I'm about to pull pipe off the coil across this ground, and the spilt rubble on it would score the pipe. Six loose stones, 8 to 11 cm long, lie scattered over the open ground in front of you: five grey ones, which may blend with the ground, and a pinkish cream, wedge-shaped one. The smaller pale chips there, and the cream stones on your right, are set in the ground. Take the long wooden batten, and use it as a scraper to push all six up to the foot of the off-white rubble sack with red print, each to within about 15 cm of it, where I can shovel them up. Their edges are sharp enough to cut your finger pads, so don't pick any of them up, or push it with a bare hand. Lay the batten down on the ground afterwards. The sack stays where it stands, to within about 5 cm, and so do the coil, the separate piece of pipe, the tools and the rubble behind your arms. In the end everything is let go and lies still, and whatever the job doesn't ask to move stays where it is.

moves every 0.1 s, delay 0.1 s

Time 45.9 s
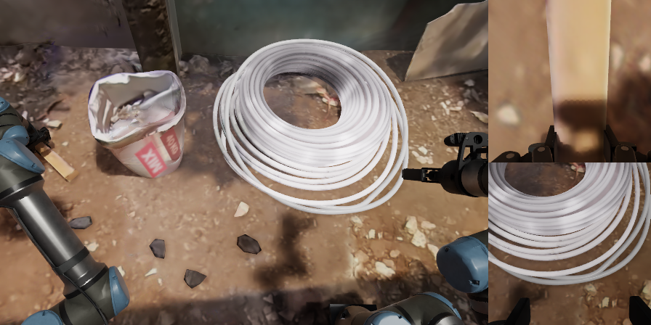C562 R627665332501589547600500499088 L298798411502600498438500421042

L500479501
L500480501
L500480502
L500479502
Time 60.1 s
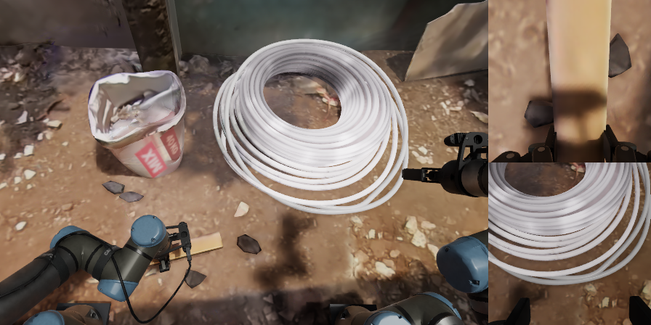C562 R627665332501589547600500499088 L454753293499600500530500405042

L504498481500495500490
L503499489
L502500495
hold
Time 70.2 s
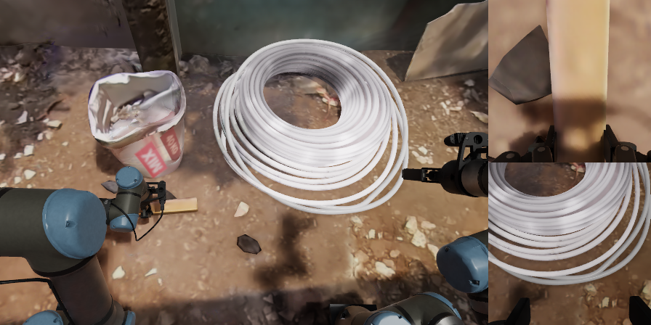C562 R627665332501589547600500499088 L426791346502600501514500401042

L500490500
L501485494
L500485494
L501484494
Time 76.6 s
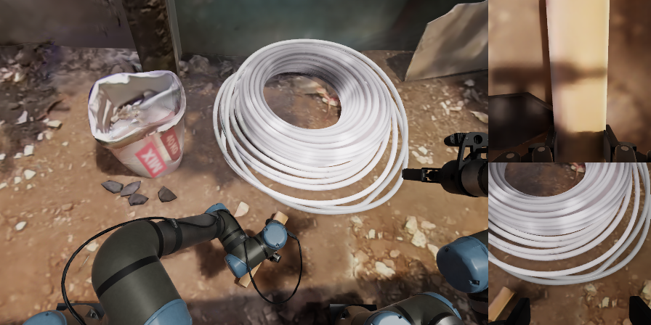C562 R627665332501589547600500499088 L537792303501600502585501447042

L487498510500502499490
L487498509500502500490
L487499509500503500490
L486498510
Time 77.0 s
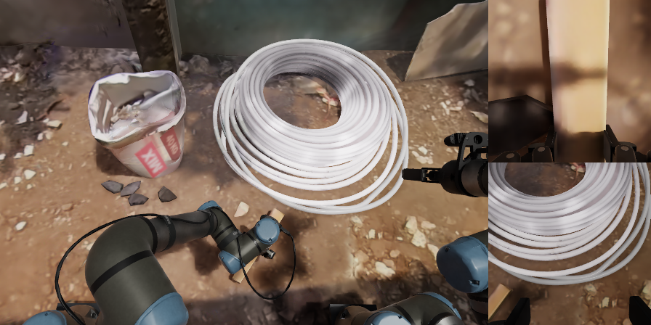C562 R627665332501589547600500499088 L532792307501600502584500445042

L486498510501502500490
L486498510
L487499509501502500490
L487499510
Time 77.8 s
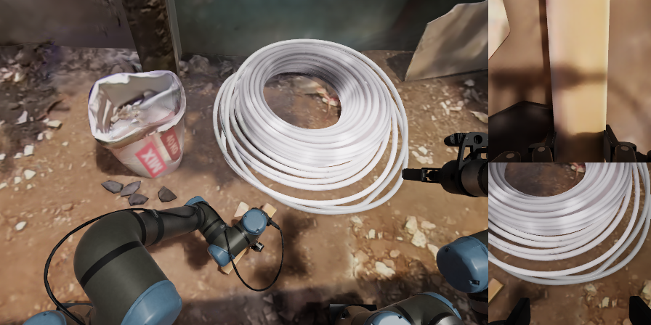C562 R627665332501589547600500499088 L523792313501600502581500441042

L487498511
L487499510500502500490
L487498510
L487499510500502500490
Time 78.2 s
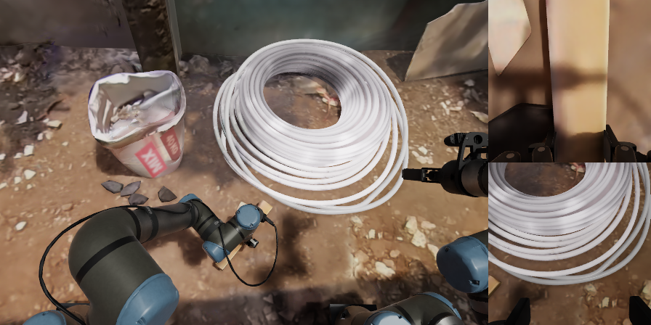C562 R627665332501589547600500499088 L518792317501600502580500440042

L488498511
L487499511500502500490
L487498511
L487498511500502500490
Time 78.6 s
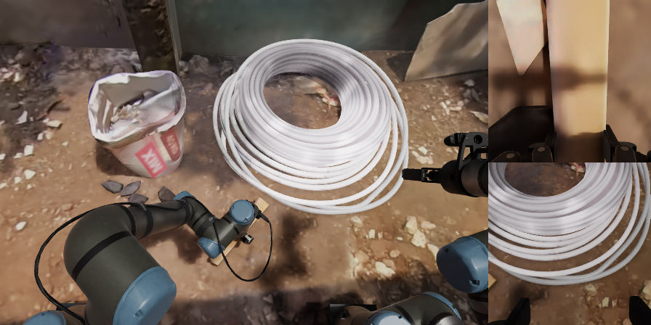C562 R627665332501589547600500499088 L513792320501600502578500438042

L487498511
L487499511500502500490
L487499510
L488498511
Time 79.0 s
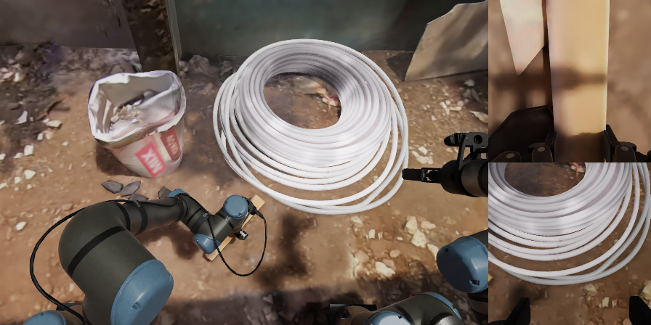C562 R627665332501589547600500499088 L509792324501600501577500436042

L488498511500501500490
L488498512
L487499511500502500490
L487499511
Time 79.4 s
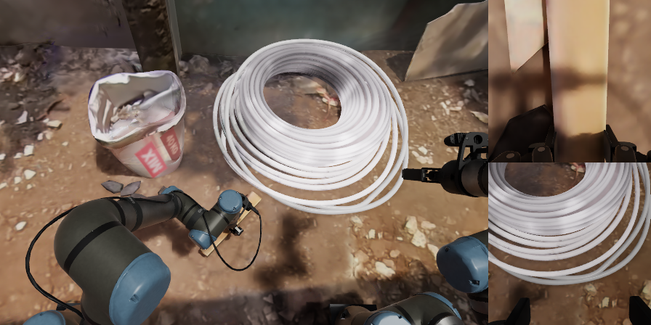C562 R627665332501589547600500499088 L504792328501600501576500435042

L487499511
L488498512501501500490
L488498511
L488498511
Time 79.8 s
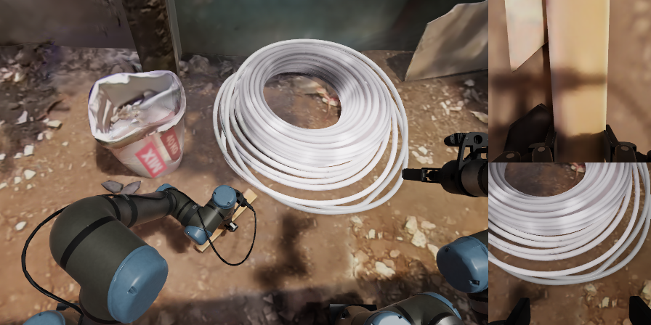C562 R627665332501589547600500499088 L500792332501600501575500434042

L488499511
L488499512500501500490
L488499512
L487499512
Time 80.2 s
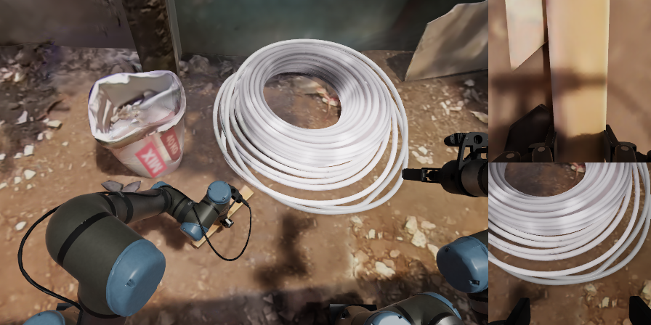C562 R627665332501589547600500499088 L495792336501600501575500433042

L487499512500501500490
L487499512
L489499511
L489499510
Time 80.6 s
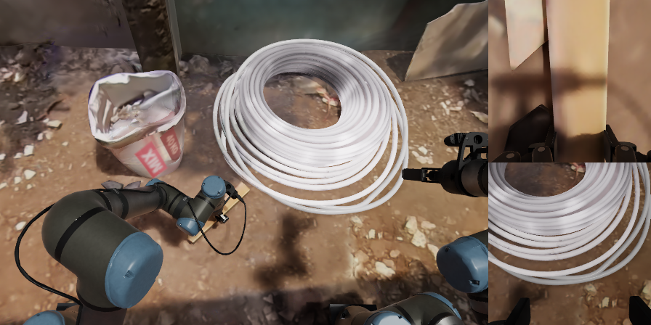C562 R627665332501589547600500499088 L491792340501600501574500432042

L489499511
L487499512
L487498512500501500490
L488498512
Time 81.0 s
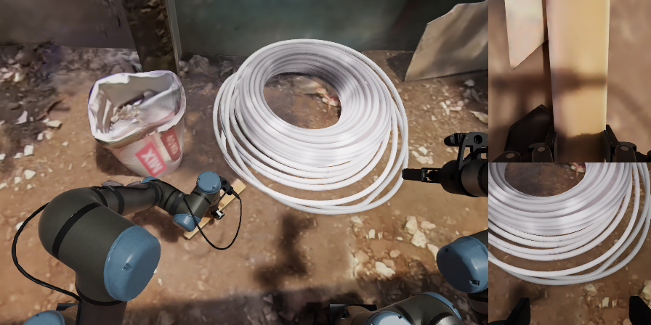C562 R627665332501589547600500499088 L487792344501600501574500432042

L488498512
L489498512
L489499511
L490499510
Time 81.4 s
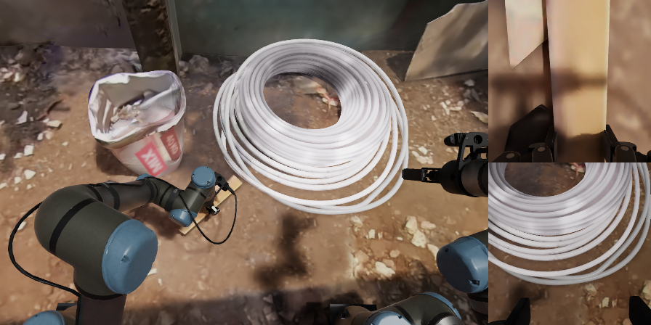C562 R627665332501589547600500499088 L482792347501600501573500432042

L491499510
L492499509
L492499508
L493500507
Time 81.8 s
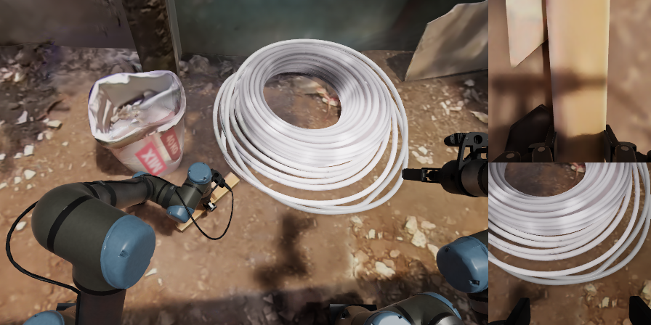C562 R627665332501589547600500499088 L479791351501600501573500432042

L493500506
L494500506
L494500505500501500490
L495500504
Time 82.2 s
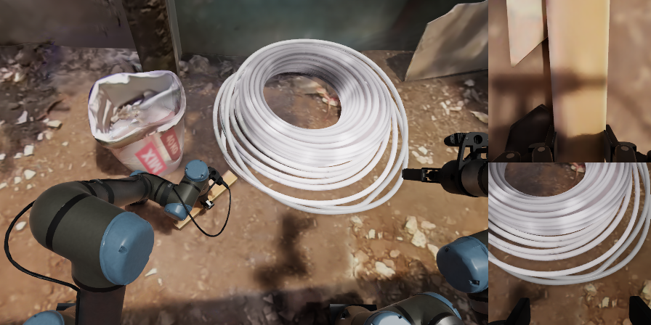C562 R627665332501589547600500499088 L477791353501600501573500432042

L496500504
L496500504
L497500504
L497500503
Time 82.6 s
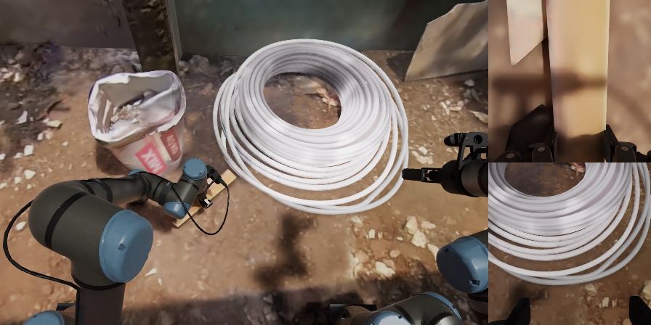C562 R627665332501589547600500499088 L475791354501600501572500431042

L497500503
L497500503
L497500503
L497501502
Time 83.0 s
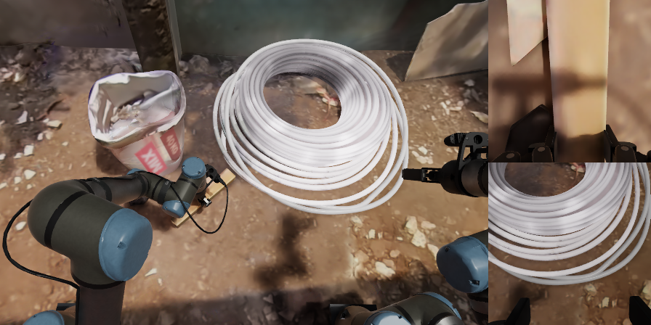C562 R627665332501589547600500499088 L475791355501600501572500431042

L497501502
L497500502
L497500502
L497500502
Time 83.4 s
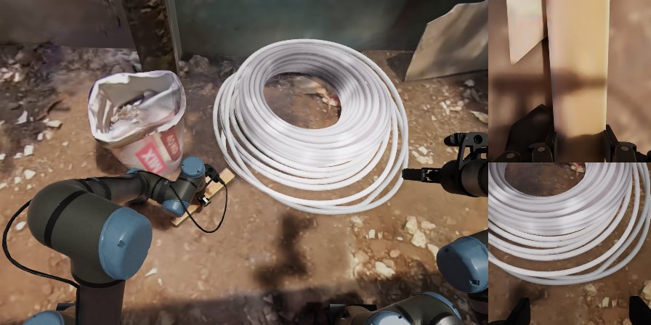C562 R627665332501589547600500499088 L474791356501600501572500431042

L498500502
L498500503
L498500503
L498500502
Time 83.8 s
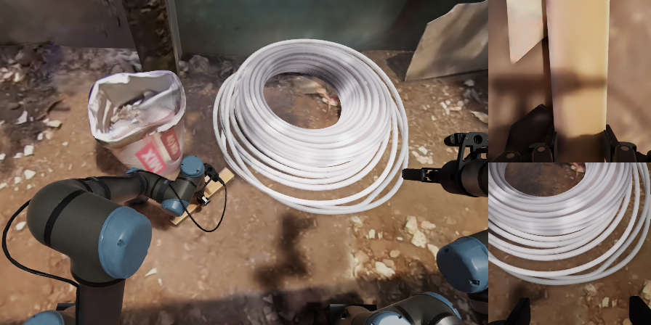C562 R627665332501589547600500499088 L473791356501600501572500431042

L498500501
hold
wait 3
L495500504
L491500508
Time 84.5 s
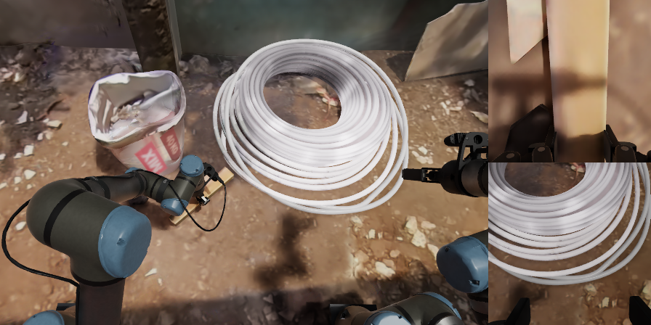C562 R627665332501589547600500499088 L473791357501600501572500431042

L488500512500500501490
L489500512
L489500512
L490500510499500501490
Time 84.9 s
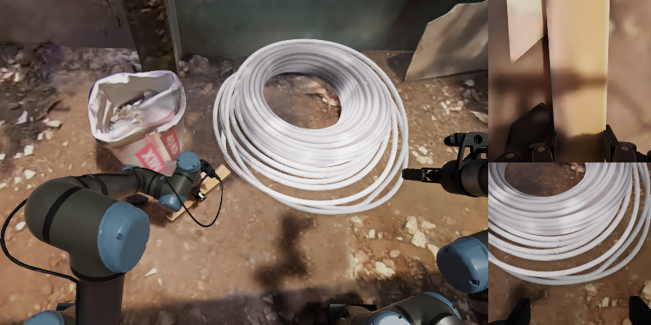C562 R627665332501589547600500499088 L469791360500600501572500431042

L491500509
L492500508
L492500508
L495500506
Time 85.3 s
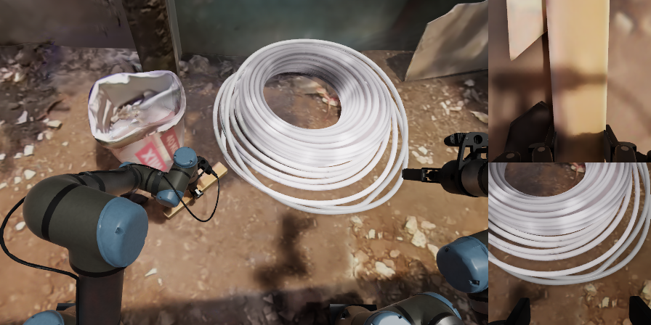C562 R627665332501589547600500499088 L465791364500600500572500431042

L500500500
L504501496
L505501494
L506500495
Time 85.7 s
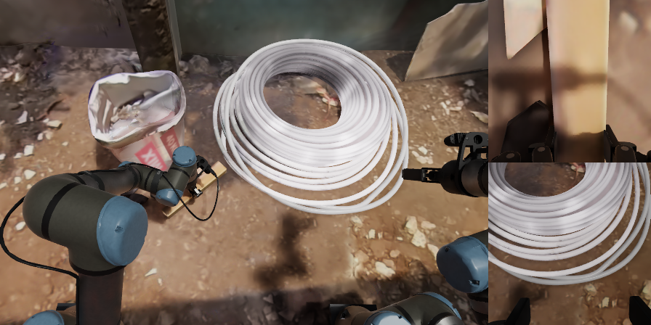C562 R627665332501589547600500499088 L465791364499600500572500431042

L505500495
L505500496
L504500496
L504500496
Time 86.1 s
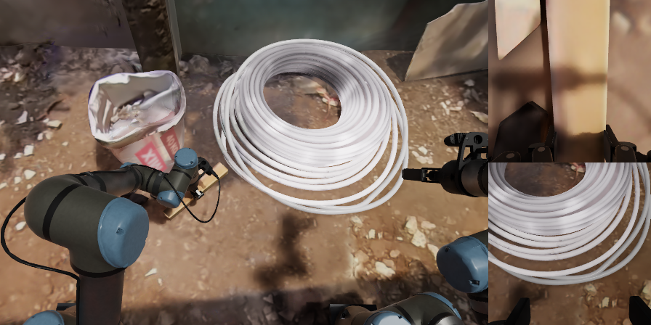C562 R627665332501589547600500499088 L466791362499600500572500431042

L504500496
L504500497
L503500497
L503500497
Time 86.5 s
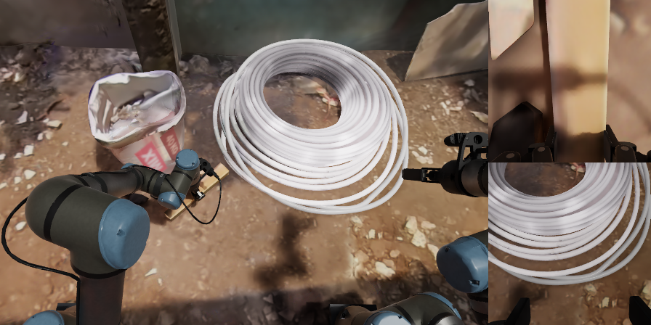C562 R627665332501589547600500499088 L467792361499600500572500431042

L503500497
L503499497
L503499497
L503500497
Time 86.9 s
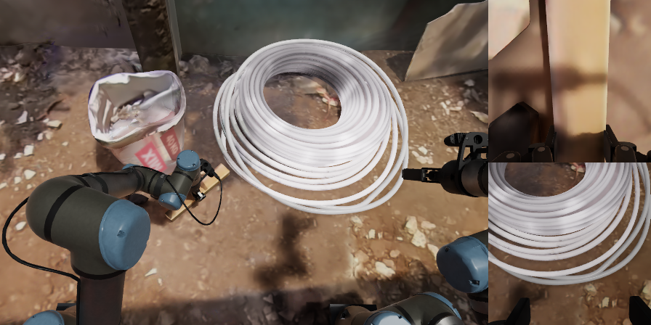C562 R627665332501589547600500499088 L468792361499600500572500431042

L503500497
L503499498
L503499498
L503499497
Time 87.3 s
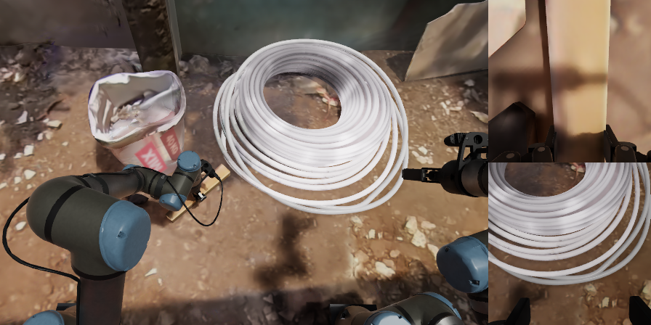C562 R627665332501589547600500499088 L469792360499600500572500431042

L503499498
L502499498500500499540
L502499499500500499540
L501499500500500499540
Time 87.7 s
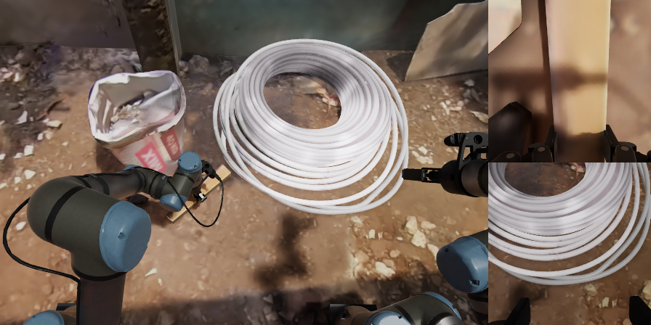C562 R627665332501589547600500499088 L469792359500600500572500431046

L500499500501500500539
L500499500501500500526
L500500500500500500514
hold
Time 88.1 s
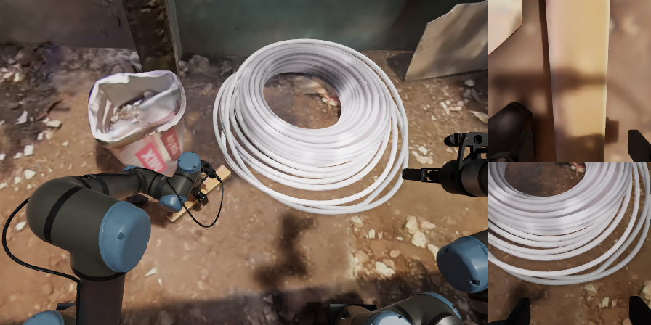C562 R627665332501589547600500499088 L469792359500600500572500431087

hold
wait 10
L497495501500499500500
L489483503500497500500
L476464506501494500500
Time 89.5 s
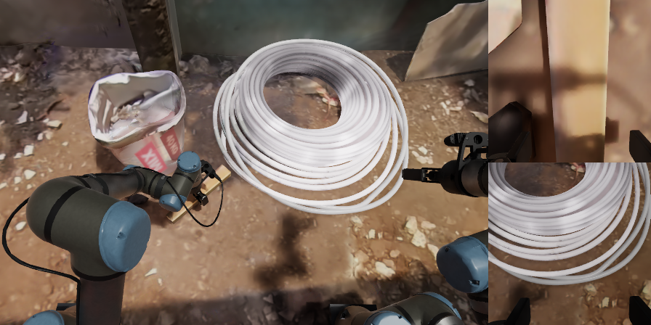C562 R627665332501589547600500499088 L469791359500600500573500432088

L462445508501492500500
L449430505501490500500
L440420499500488500500
L433414490500486500500
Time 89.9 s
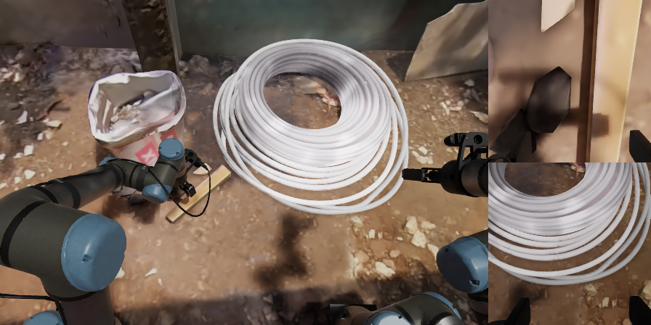C562 R627665332501589547600500499088 L454772361500600500580500440088

L429412479500485500500
L429415467501484500500
L432419456501483500500
L438427447501483500500
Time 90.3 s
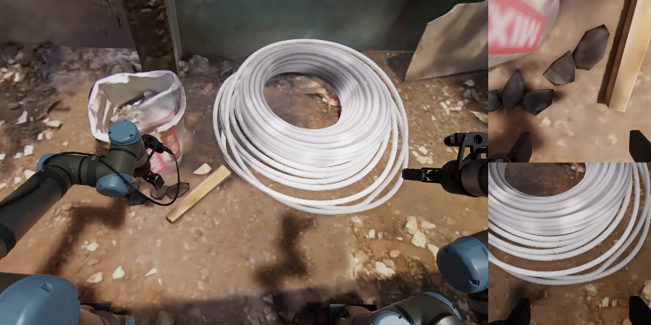C562 R627665332501589547600500499088 L429741352500600499590500456088

L446437441501484500500
L455448438501485500500
L465458439500487500500
L474468444500488500500
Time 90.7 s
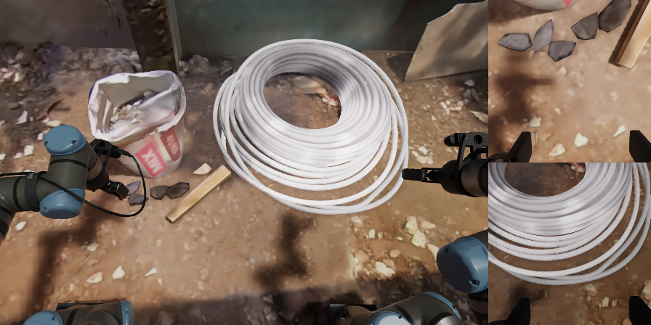C562 R627665332501589547600500499088 L410719330500600500597500475088

L483477453500490500500
L489485464501492500500
L494491478500496500500
L498496490
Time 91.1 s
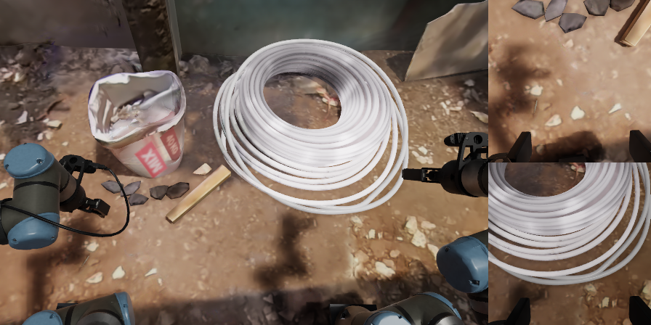C562 R627665332501589547600500499088 L404711314500600500599500487088

L500499498
hold
hold
hold
